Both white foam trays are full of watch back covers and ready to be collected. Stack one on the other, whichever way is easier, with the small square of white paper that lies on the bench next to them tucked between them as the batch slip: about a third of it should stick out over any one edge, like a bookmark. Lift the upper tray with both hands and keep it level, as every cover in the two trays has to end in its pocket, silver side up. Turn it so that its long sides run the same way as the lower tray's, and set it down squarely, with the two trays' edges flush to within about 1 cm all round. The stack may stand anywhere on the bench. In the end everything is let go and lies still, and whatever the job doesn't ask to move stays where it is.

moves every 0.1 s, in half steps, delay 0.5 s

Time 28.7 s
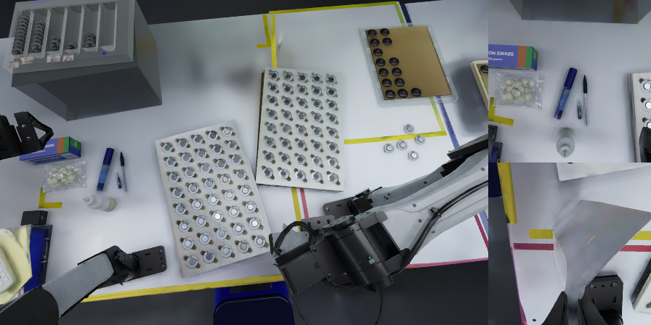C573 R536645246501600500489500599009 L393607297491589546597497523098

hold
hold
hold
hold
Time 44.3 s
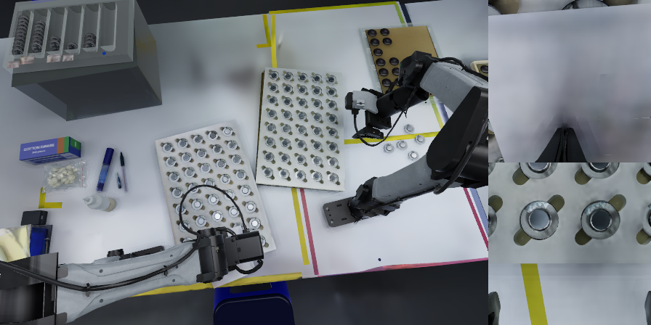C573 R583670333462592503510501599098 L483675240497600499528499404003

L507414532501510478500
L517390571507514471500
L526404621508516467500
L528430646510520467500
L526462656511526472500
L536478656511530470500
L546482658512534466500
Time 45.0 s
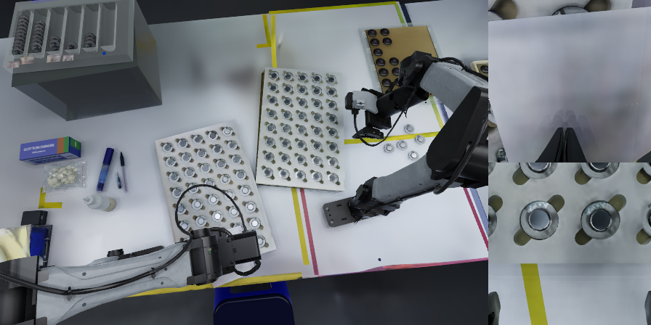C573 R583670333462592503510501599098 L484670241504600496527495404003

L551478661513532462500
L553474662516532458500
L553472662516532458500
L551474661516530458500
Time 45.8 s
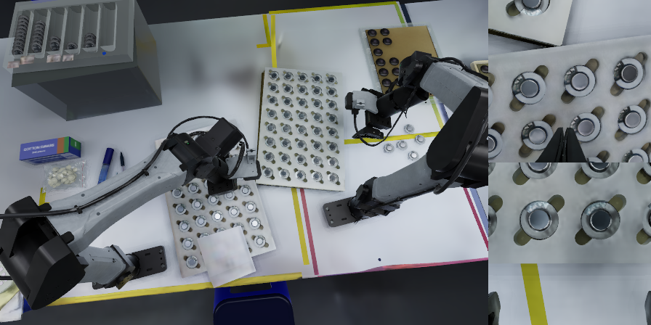C573 R583670333462592503510501599098 L492663285533594494516489402003

L530524638508524463500
L520530601506520475500
L513524571503514486500
L503500531501510494500
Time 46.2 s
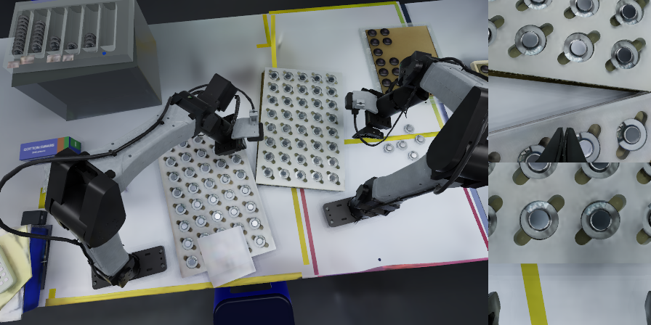C573 R583670333462592503510501599098 L500663311550587494505490401003

L501482515503506495500
L494478501
L491482502
L491482504
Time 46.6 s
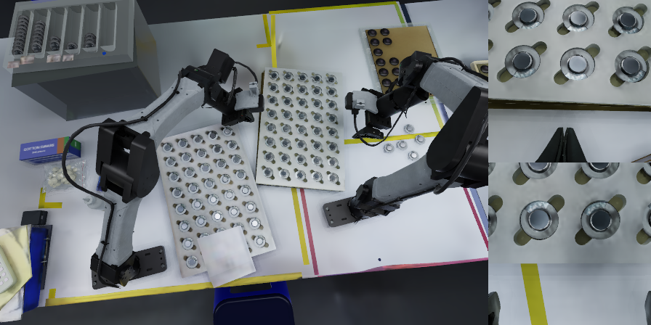C573 R583670333462592503510501599098 L506671337564576492494494400003

L491482504
L493482503
L495482503
L497482505
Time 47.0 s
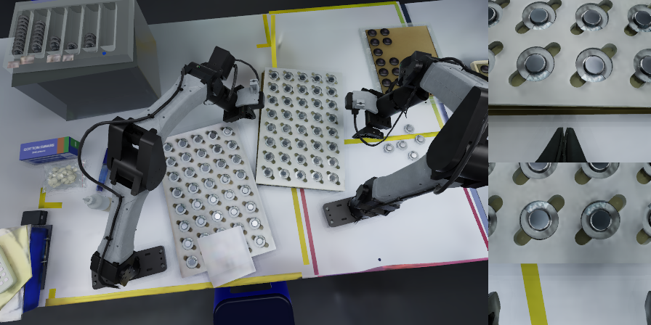C573 R583670333462592503510501599098 L507672339566575490492494401003

L496482507
L498482508
L501482506
L503484505
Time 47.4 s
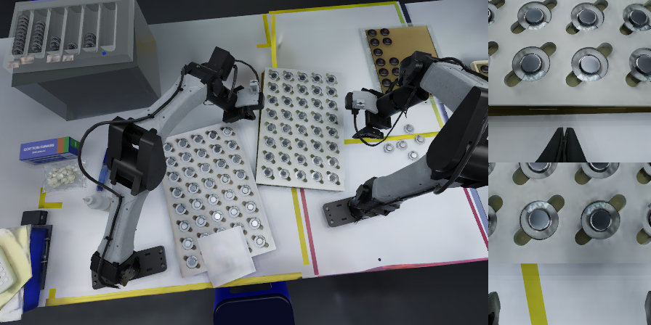C573 R583670333462592503510501599098 L507672338566575489490494401003

L503486503
L503490503
L502496502
hold
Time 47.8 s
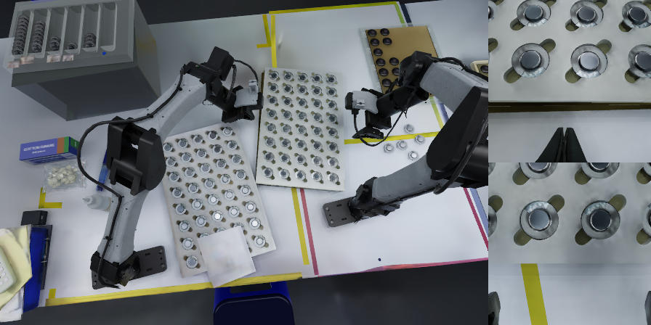C573 R583670333462592503510501599098 L507672339565575489490493401003

hold
hold
hold
R500520500 L504522509
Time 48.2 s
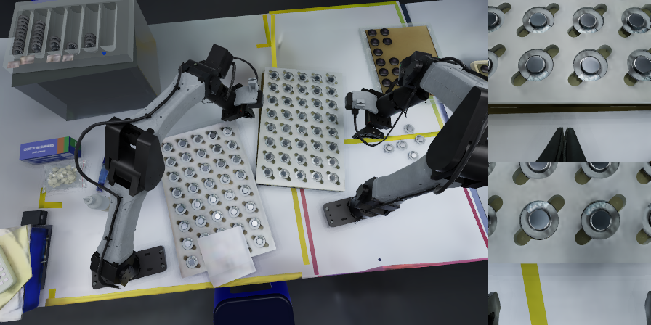C573 R583670333462592503510501599098 L507670339566574490490495401003

R500540502 L506542518
R500556502 L505566515500500502500
R502564509 L501598506494500507500
R502558511500498498500 L495620493487500511500
R501550513 L493624486485498513500
R497536514 L496612483487498513500
R490530510501500496500 L498598483489498514500
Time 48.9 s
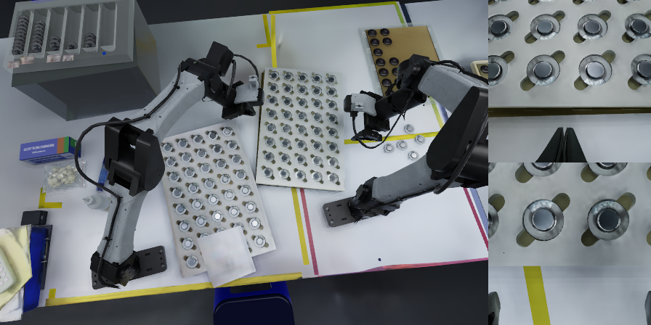C573 R583673332461592502510502599098 L508668341567574492490498400003

R479520510 L507582485491498512500
R473514508498500500500 L519574482489498512500
R466508507498500508500 L534562475490502506500
R460502503499500514500 L545550473494506501500
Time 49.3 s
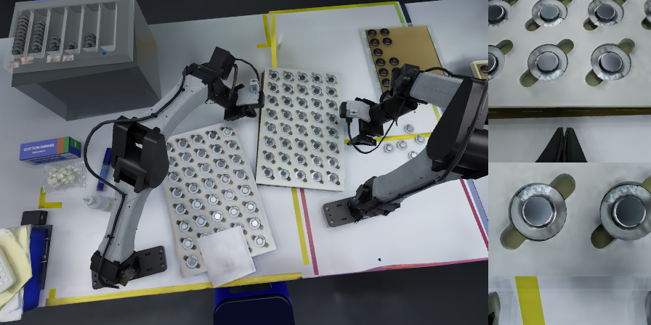C573 R583680331461592501510503599098 L508675342567574492490498400003

R451498501499500522500 L551536473495510495500
R437492498499496531500 L560528469496512489500
R437492498499496531500 L560528469496512489500
R439492498499496531500 L558528470496512489500
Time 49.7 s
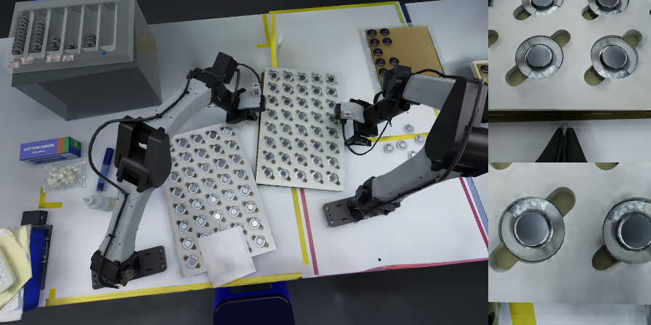C573 R580682332463593501509502600098 L510679341566574491490496401003

R439492498499496531500 L558528470496512489500
R439492498499496531500 L558528470498512489500
R439492498499496531500 L558528470498512489500
R439492498499496531500 L558528470498512489500
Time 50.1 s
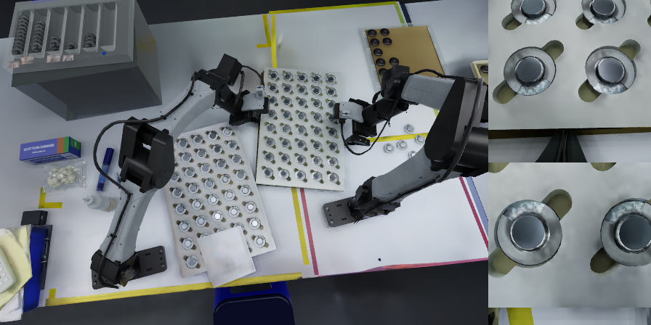C573 R580682332463593501510502599098 L512680340566575489490495401003

R439492498499496531500 L558528470498512489500
R439492498499496531500 L558528470498512489500
R431486499498496534500 L569520469500514484500
R420482500499496539500 L582512465501518480500
R412476500500496545500 L592504464503520476500
R405470501501494549500 L602494460504522472500
R399466502503494552500 L610488459507524471500
R393462502504494556500 L617482457508526467500
R392458504504494556500 L618480459510524467500
R390456506505494559500 L620476460510526465500
R390444506505494559500 L615462454508526467500
R390430506505494559500 L612448448505526468500
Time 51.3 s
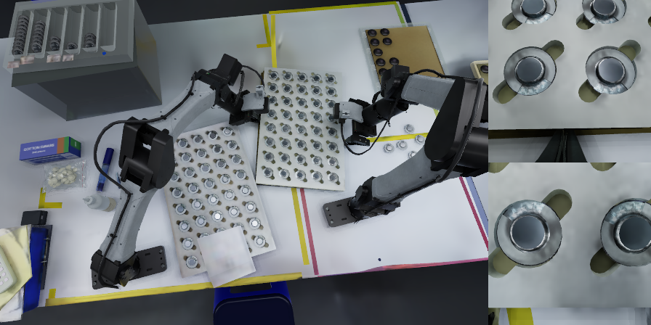C573 R580682332463593501510503599098 L512680340566575489490495401003

R392412506505494559500 L613414446508526467500
R392396506505492559500 L614382448510526465500
R392384504505494559500 L615364446510526463500
R393380502503494558500 L614352442510528463500
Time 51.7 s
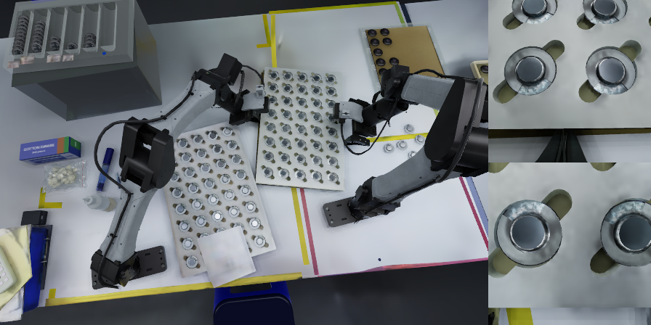C573 R580682332463593502511502599098 L512680340565575490490495401003

R392382498503494558500 L613364438507528463500
R392386496501492560500 L611376435504528464500
R392400496501492560500 L612400433502528466500
R392410496501492560500 L612420433499528467500
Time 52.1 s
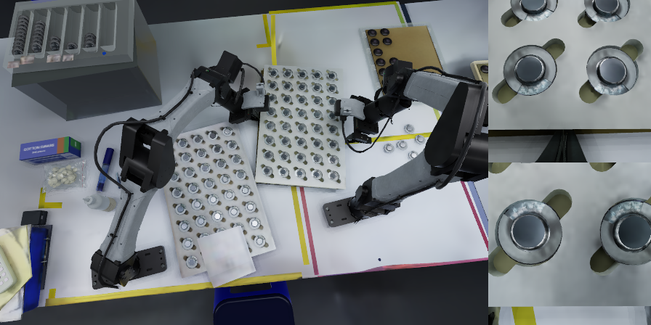C573 R579678333464593503511501599098 L511677341564576491491495401003

R392426496501492560500 L612436433499528467500
R392434496503492558500 L613452436499528467500
R394438498503492558500 L613466436499528467500
R393440500505492559500 L613466436499528467500
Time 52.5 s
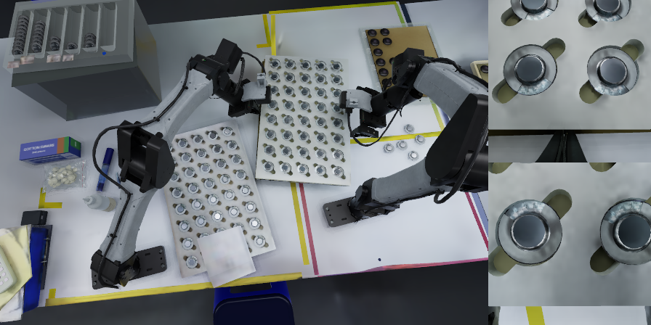C573 R580668334464593504511500599098 L511668342564576492491497400003

R395440503505492559500 L615466438499528467500
R395440503505492559500 L615466438500528465500
R395440503505492559500 L615466438500528465500
R394440505507492559500 L614470440502528466500
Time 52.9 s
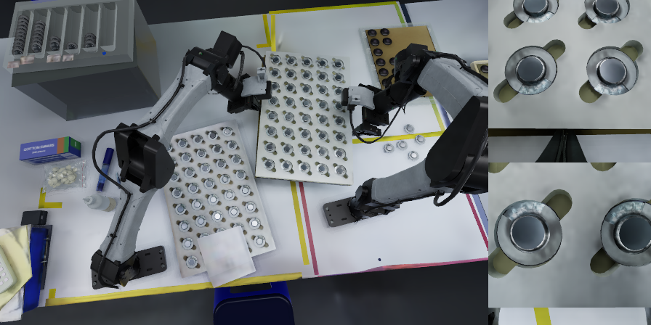C573 R579665333464593502511502599098 L511663341564576492491497400003

R394440505507492559500 L614470440502528466500
R384436506508490565500 L624450434507532450500
R373430508510486572500 L633428432513536433500
R352428520513488571500 L606422430513536433500
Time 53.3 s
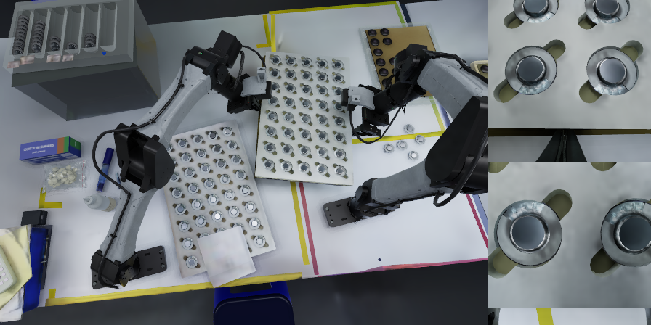C573 R579665333463593502511502599098 L511662341564576491491496400003

R332426534517490571500 L584398437516536432500
R306424540517488571500 L554380445516532430500
R291420543517486571500 L539374447518532428500
R277422535515484571500 L522380439518530428500
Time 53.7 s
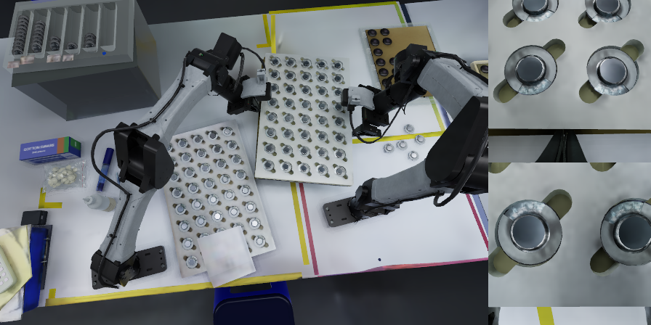C573 R579665332463593502511503599098 L511664341564576491491496400003

R269422531513482569500 L514388438518528430500
R268426521512480566500 L508398428517526434500
R270428517512478564500 L509406426516524438500
R276428510512476562500 L514410421515522442500
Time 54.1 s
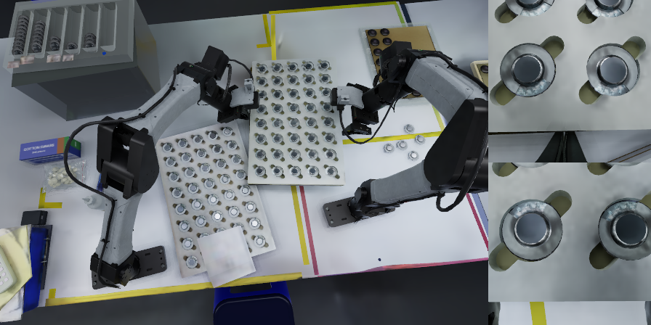C573 R569664334462592500505502600098 L501670338565576492495493400003

R281428505513474560500 L516412420515522442500
R285424498514474563500 L519414416517520442500
R285418490516474563500 L520416414517520442500
R288414478516474565500 L521418408517518442500
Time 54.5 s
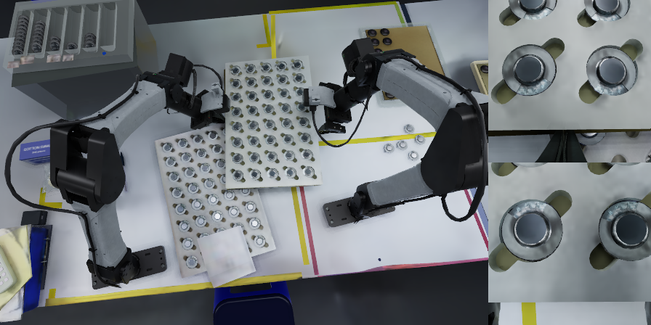C573 R551664334461592499498501600098 L482668333568573497503494400003

R289408470515474567500 L523420407515516444500
R294402457517474570500 L526424397515516444500
R296396449518474572500 L526428393515514444500
R297390437517474578500 L530432378507512444500
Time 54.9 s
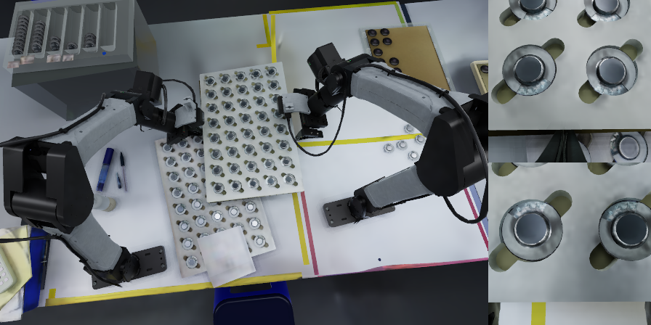C573 R534664328461592495490502600098 L466668322568573502510493401003

R297382429514474583500 L531436364501510443500
R302378424513474587500 L536436362499508442500
R304374423511476589500 L539438363497506442500
R317374431511478589500 L546440379499506442500
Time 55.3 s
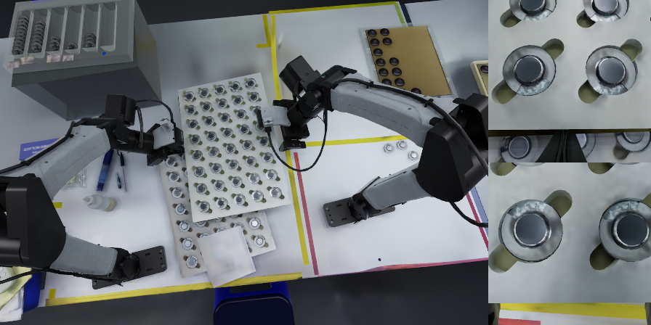C573 R521664319462592491483502599098 L454667308568573508518494402003

R323374439511480587500 L549444392498504444500
R334376454511480587500 L553446420500504445500
R342380464511480585500 L555448441502504447500
R346378483510482582500 L557446464502506447500
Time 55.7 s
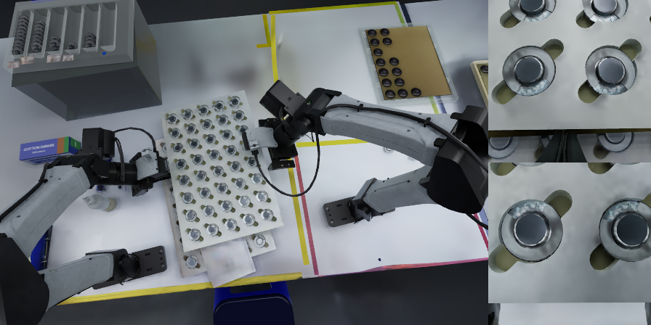C573 R513664304462592488476503597098 L446667288567573512524494403003

R347378496510484582500 L558446478502508447500
R348376502510484582500 L558448487502510447500
R349376505510484582500 L560448489502510447500
R349376505510484582500 L560448489502508447500
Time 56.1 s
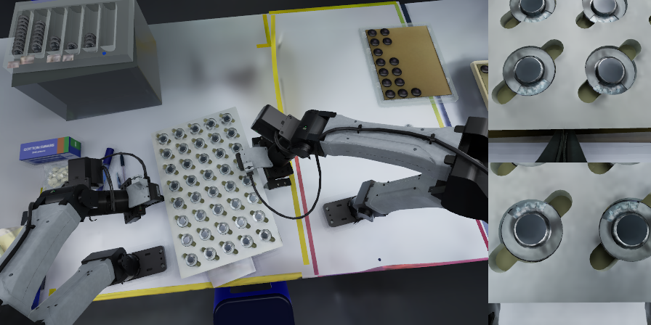C573 R509665292462591486472503596098 L444666273567573515529494404003

R349376505510484582500 L559448491502508447500
R349376505510484582500 L559448491502508447500
R349376505510484582500 L559448491502508447500
R346390502510486580500 L550446505501508449500
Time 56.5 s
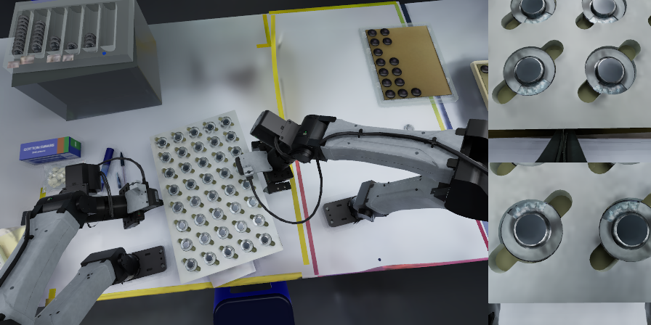C573 R509665291462591485471503596098 L443666271567572516529494405003

R342402501509488578500 L541444520503510449500
R341416503509486578500 L540452523507510452500
R343426505507484576500 L544456522513510454500
R348428502507482576500 L552462508513508454500
R348422500509482578500 L553468500509506453500
R348406502511480578500 L554468496505506452500
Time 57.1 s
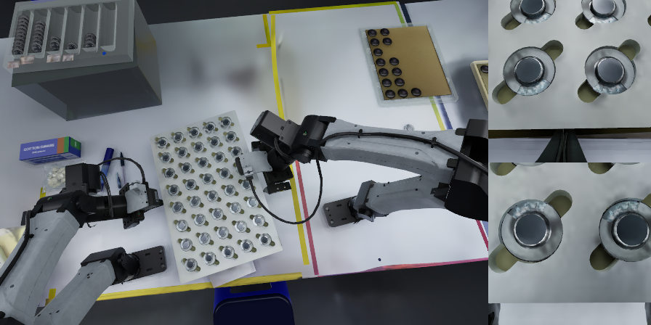C573 R509665291462591486472503596098 L443666272568572515528494404003

R346398502511480578500 L553466494502506453500
R346392502511480578500 L550462495502504455500
R346390502508480580500 L550460495502504455500
R346390500508478580500 L551460493502504455500
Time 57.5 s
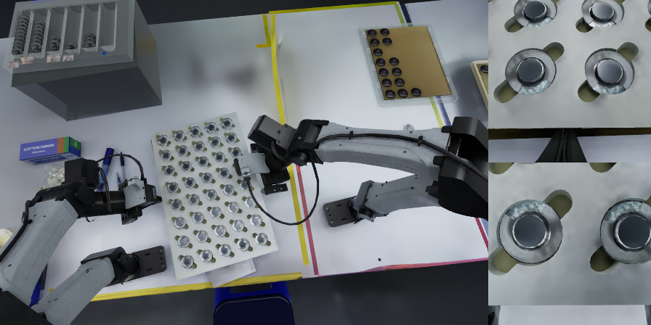C573 R508670291462592487474504597098 L442667274569571515526494404003

R346390500508478580500 L551460493500504455500
R346390500508478580500 L551460491500504455500
R346390500508478580500 L551460491500504455500
R341392503510478580500 L552464487502504453500
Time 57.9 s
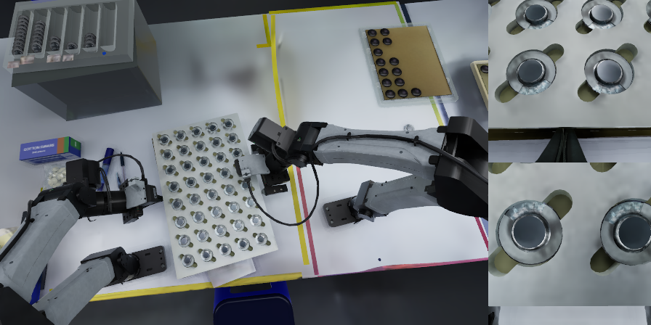C573 R509671291462592487475503597098 L442668274569570515526496403003

R337392506512478583500 L553466483503502451500
R337398506512478583500 L553472483503502451500
R337404506512480583500 L555476486500504453500
R339402506512480583500 L554474488500506453500
R336400508512480583500 L554474490500506453500
R359418507509484570500 L547482484497504460500
R379440507507486557500 L540492478493504470500
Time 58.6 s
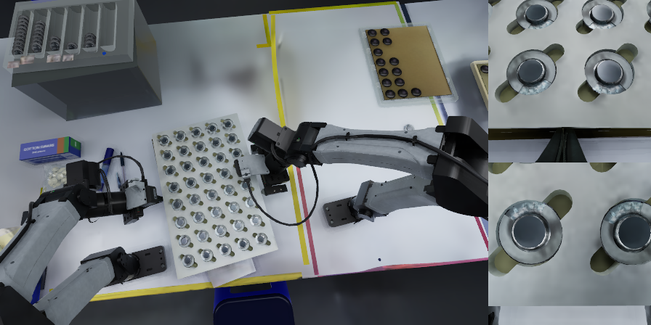C573 R508672291463592487474503597098 L442669274570570517527496404003

R379440507507486557500 L540488478491504469500
R377440507507486557500 L540486478491504467500
R377440507507486557500 L540486478491504467500
R377438507507486557500 L540484478491504467500
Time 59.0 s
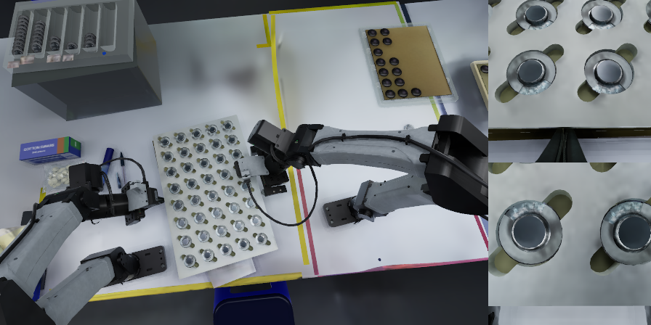C573 R508674291463592487474503597098 L442671274570570517527497404003

R377438507507486557500 L540484478493504470500
R377438507507486557500 L540484478491504469500
R377438507507486559500 L540484478493504470500
R377438507507486557500 L540484478493504470500
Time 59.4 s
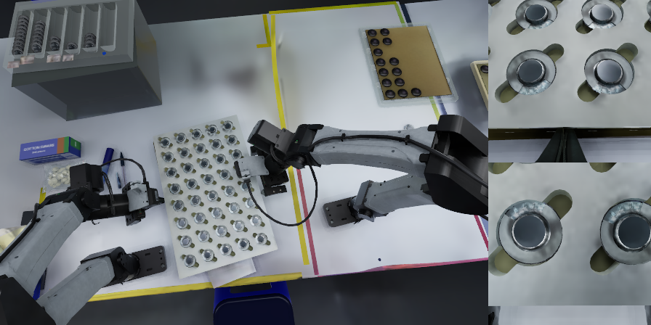C573 R508674291463592487474503597098 L442672274570569517527497404003

R406456507506490545500 L533490483491504477500
R435474508505494532500 L525496487491504486500
R454484506503496523500 L518498492494502490500
R473492502501496513500 L512500494495502495500
R495494505500498508500 L495500495496502499500
R515498506499498504500 L481502494498500502500
R529488509 L474490490
R536474512 L472482479492502498500
R530434513501496506500 L478448470488506497540
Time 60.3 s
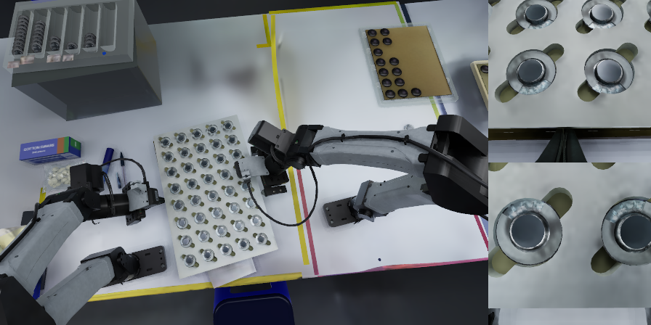C573 R509675291463592487474503597098 L442672274570569517527497404003

R527404508501494506500 L483418465486506497540
R517390506499494504500 L492406461484506496540
R509386504499494504500 L500410457481506496540
R508428500498494502500 L509452453475506492540
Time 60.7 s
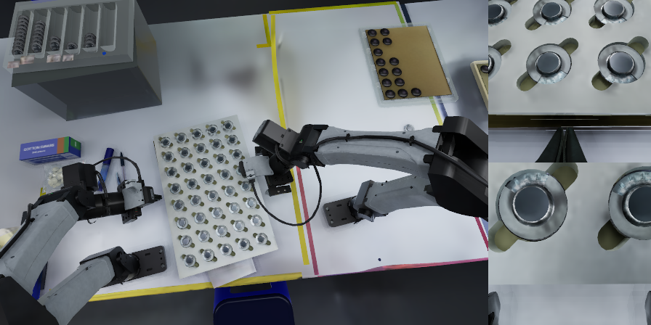C573 R513675291464592487475504597098 L439670276569569521528501404003

R508466494496496499500 L510484455473504492528
R503490495 L511508459475504494513
R496492499 L507510469479502495500
R489490504501496506500 L506510475482502498500
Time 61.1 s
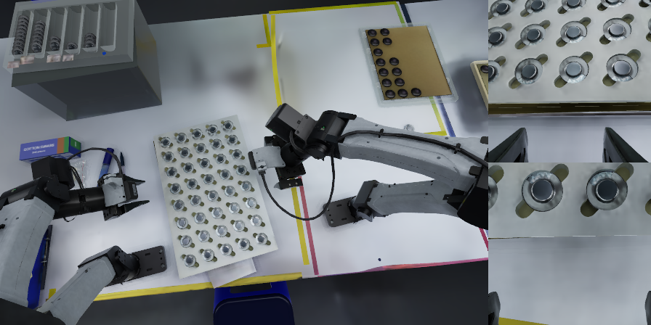C573 R517661294461592489475501597098 L434656277568569525528507404061

R487488505501496506500 L503512478484502498500
R486488507501498506500 L502510482486502499500
R486490507501498506500 L501510488490502498500
R491494504 L502506492494500499500
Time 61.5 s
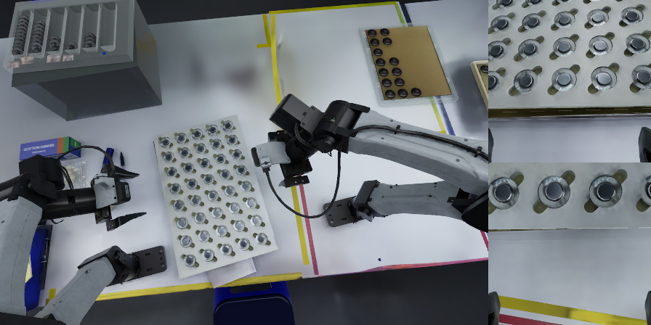C573 R519656293464592487474504597098 L434650275569569522527503404097

R493500503 L501504496
R493502503
R495502503
R497500503
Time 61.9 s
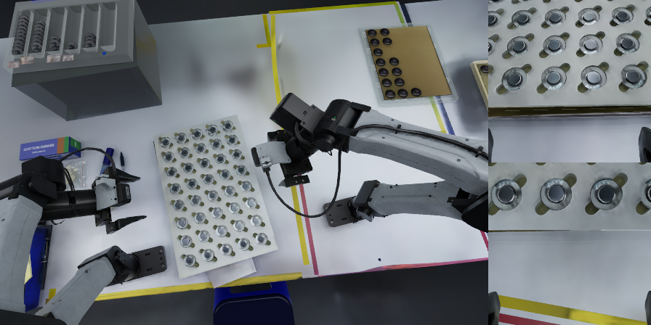C573 R519655293463592486473503596098 L435651272570569517526498403097

hold
hold
hold
hold
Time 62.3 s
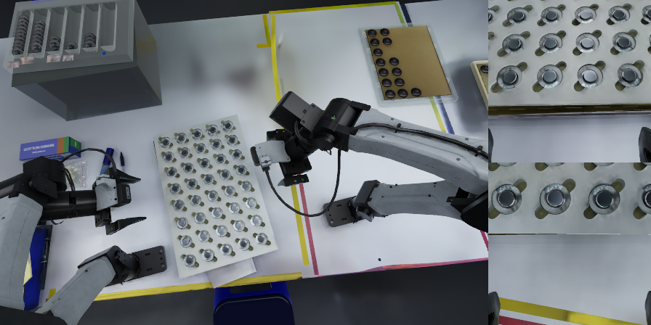C573 R518654293462591486473504596098 L435651272570570516526496403097

hold
hold
hold
hold
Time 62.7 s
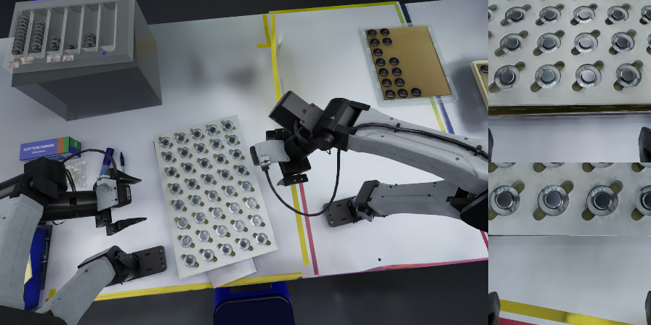C573 R518654293461591486472503596098 L435651272570569516526496403097

hold
hold
hold
hold
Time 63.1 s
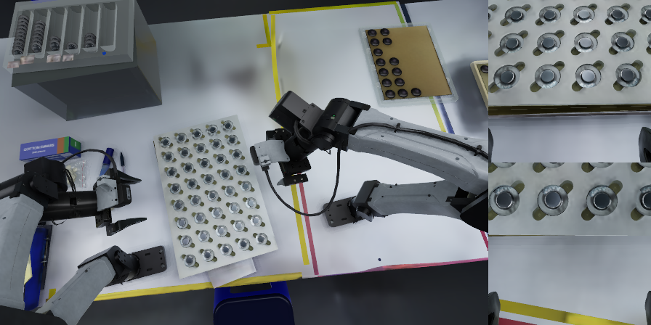C573 R518654294461591486473503596098 L435651272570569516526496403097

hold
hold
hold
hold
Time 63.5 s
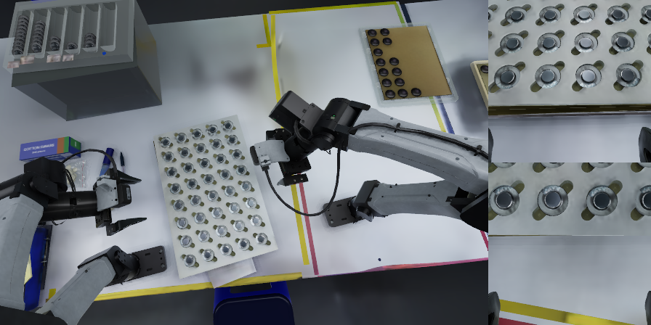C573 R518654294461591486473503596098 L435651272570570516526496403097

done
